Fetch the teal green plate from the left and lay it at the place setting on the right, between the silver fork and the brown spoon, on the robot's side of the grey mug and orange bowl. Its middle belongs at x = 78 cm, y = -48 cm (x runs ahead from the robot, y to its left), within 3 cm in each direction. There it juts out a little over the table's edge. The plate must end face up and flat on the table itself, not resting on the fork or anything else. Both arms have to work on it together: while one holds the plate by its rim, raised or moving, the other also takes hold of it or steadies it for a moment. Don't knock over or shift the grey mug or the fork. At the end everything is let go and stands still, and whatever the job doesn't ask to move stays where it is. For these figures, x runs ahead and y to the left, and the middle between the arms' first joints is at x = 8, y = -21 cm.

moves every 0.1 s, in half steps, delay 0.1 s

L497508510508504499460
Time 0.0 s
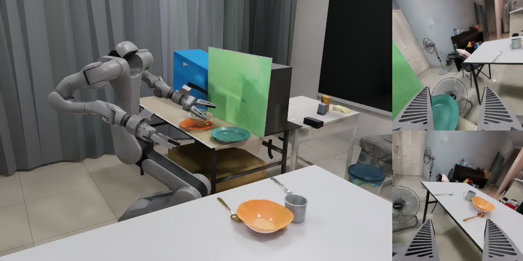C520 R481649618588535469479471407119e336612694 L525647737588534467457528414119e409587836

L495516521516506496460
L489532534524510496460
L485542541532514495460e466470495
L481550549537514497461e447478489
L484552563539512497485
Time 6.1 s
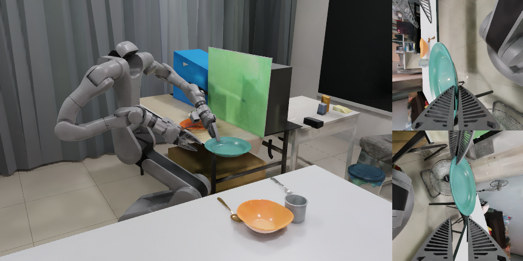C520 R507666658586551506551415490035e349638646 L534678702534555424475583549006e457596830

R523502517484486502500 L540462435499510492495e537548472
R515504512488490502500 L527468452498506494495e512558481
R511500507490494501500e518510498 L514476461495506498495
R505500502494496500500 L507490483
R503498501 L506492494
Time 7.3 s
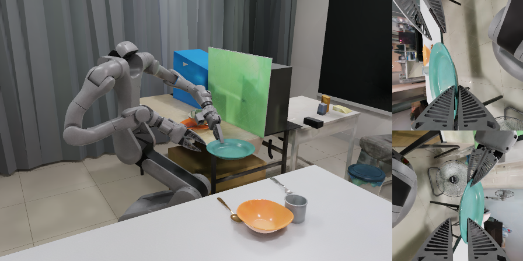C520 R514670662584554508554416505035e360644643 L539674689529554421481584551006e467603824

R554526504502502499500
R545518501
R535510498
R519502500
R507498502
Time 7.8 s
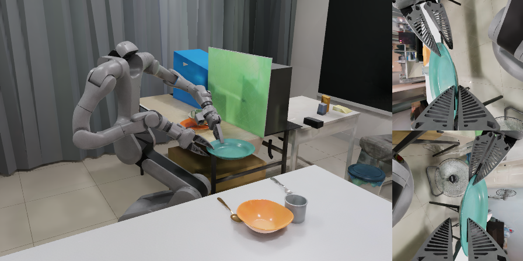C520 R523675663584554508554416504035e368648645 L539674689529554421481584551006e467603824

R503498501
hold
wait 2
R503498501499500498466
R501498502500500500465
R500500500500500500486
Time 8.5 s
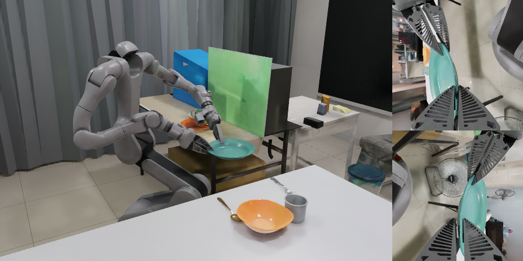C520 R524674663584554508553416504011e369648645 L539674689529554421481584551006e467603824

R499500498500500500495
R500500500500500500495
R500500500500500500495
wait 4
L500500500500500500540
L500500500500500500540
L500500500500500500533
L500500500500500500511
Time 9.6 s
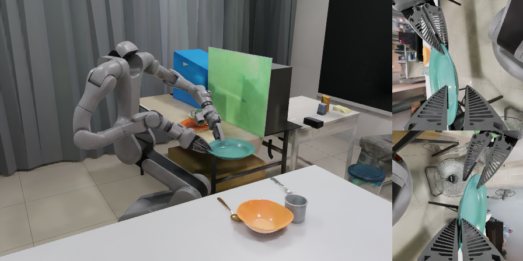C520 R524674663584554508553416504006e369648645 L539674689529554421481584551045e467603824

L500500500500500500505
hold
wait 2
R502500476500504500495 L497490514
R504500452500508500495 L491482529
R508504423500516500495 L476484540
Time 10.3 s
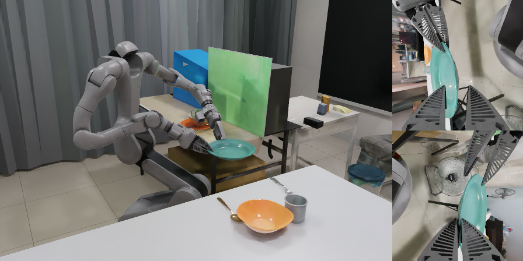C520 R524674658584554505553416503006e369648644 L540670691530553421483585550049e465601825

R512504404500520500495 L468486548e450486526
R515506388502524499495 L463490550e439506524
R520504378502526499495 L461492550502500506500
R523506375502530499495 L467496539
R526508376500530500495 L470502528500500506500
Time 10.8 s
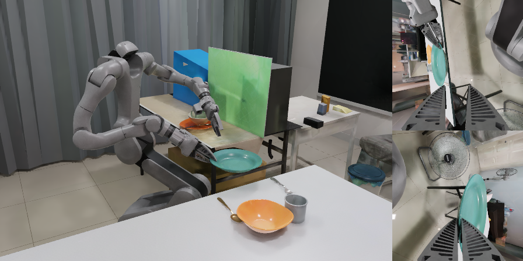C520 R528676629583554487553416491006e374650644 L535663703530554421483584551049e455597830

R528516375500534500495 L482502515
R531520374499538498495 L489506504
R530526404499538498495 L494504500
R529528432499536498495 L496502499
R525524463501530497495 L496502499
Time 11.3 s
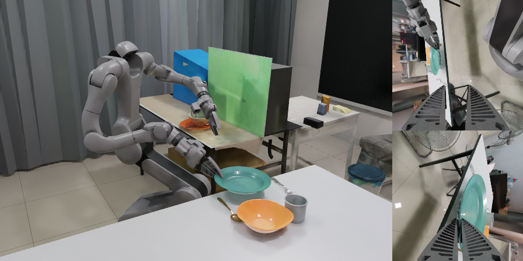C520 R533683604576554464549416477006e385653648 L533663705530554421482584551049e451597832

R521520482501524497495
R513514495501516497495
R511508500499512498495
R506502500499506498495
R506496498
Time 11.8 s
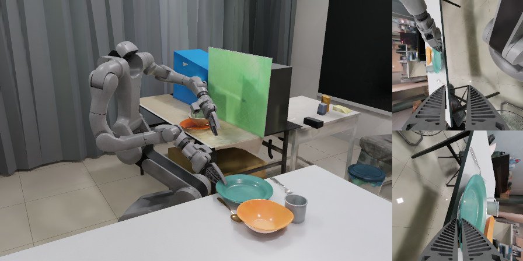C520 R536689602569554453545416469006e394654657 L533663704529554421482584551049e451597832

R503494497
R502494499
R501494497
R501496497
R501496497
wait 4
R500504500
R500508500
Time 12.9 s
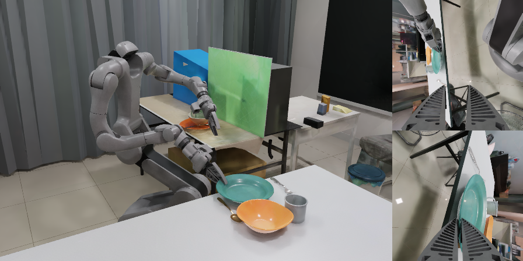C520 R537688601570554452544416469006e395654657 L533663704529554421482584551049e451597832

R500512500
R498512501
R498512501
R498514501
R496516501
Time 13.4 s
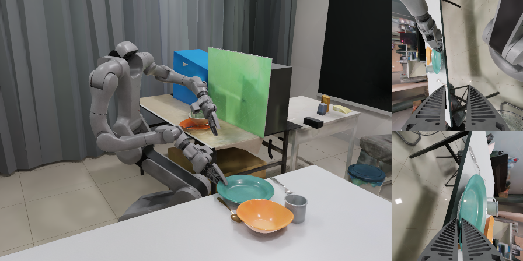C520 R537690601570553452543415469006e395654658 L533663704529554421482584551049e451597832

R496514501
R497516503
R497518503
R495518504
R495516504
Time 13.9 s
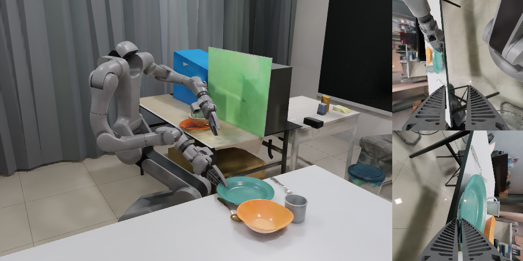C520 R537691601570553452543415469006e395654658 L533663704529554421482584551049e451597832

R495520504
R495522504
R500500500500500500495
R500500500
hold
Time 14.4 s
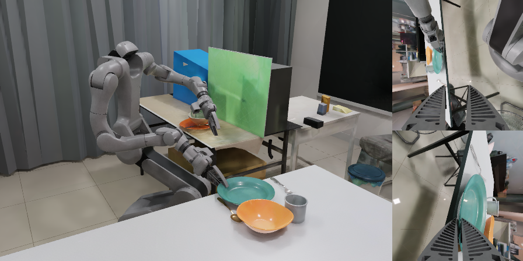C520 R538691600570552452542415470006e395654658 L533663704529554421482584551049e451597832

hold
hold
R499504503500500500519
R500502500500500500519
R498504501500500500515
R498504501
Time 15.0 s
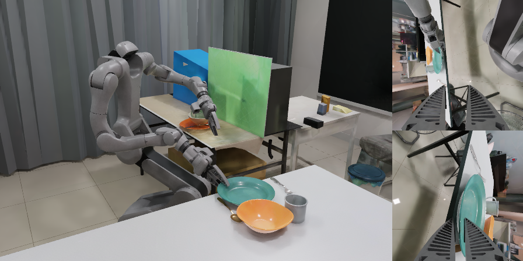C520 R538691600571552452542414470023e395654658 L533663704529554421482584551049e451597832

hold
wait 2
R488494508
R476484517
R459470527
R447464536
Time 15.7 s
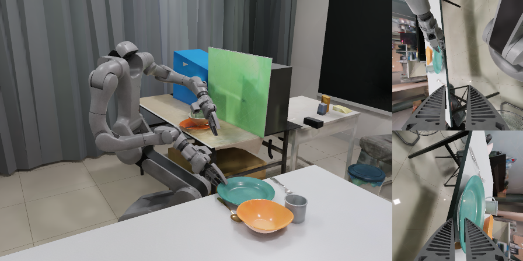C520 R534688603571552452542414470023e391654660 L533663704529554421482584551049e451597832

R440460541
R436458542
R448468532
R461478522
R481490511
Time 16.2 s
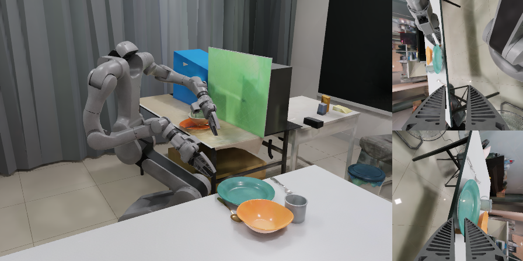C520 R522679611571552452542414470023e381652662 L533663704529554421482584551049e451597832

R493498505
hold
hold
hold
hold
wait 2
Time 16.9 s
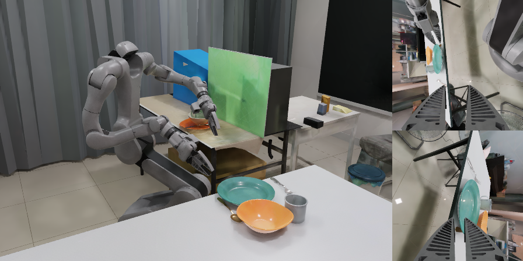C520 R520679612570552452542415470023e379652663 L533663704529554421481584551049e451597832

hold
hold
hold
hold
hold
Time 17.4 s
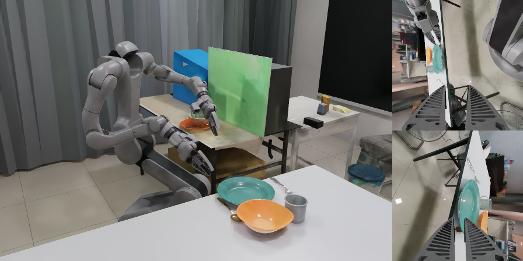C520 R520679612570552452542415470023e379652663 L533663704529554421481584551049e451597832

hold
hold
hold
hold
hold
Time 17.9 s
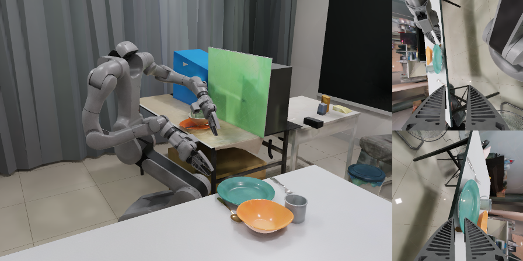C520 R520679612570552452542414470023e379652663 L533663704529554421481584551049e451597832

hold
hold
hold
hold
hold
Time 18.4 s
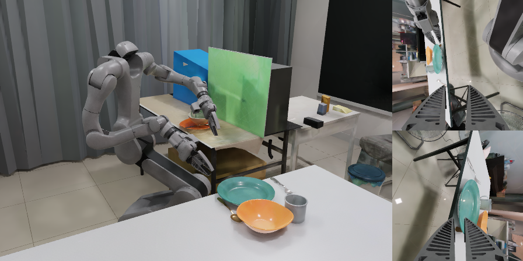C520 R520679612570552452542414470023e379652663 L533663704529554421481584551049e451597832

done
